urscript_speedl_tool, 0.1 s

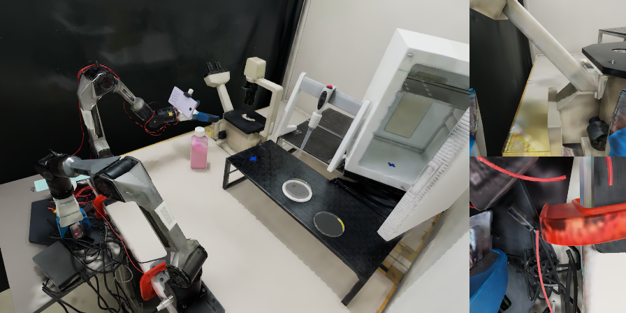R -445 813 577, -8 99 12, 79 -1 61, 44. L -51 614 1151, 72 10 69, 68 9 -73, 139. Camera 855, 7 60 79, 99 -12 0

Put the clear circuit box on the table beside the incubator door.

speedl(in_tool([-0.006, -0.001, 0.012, 0.00, 0.00, 0.00]), a=5) # right
rq_move(172) # right
speedl(in_tool([0.000, 0.000, 0.000, 0.00, 0.00, 0.00]), a=5) # left
rq_move(0) # left
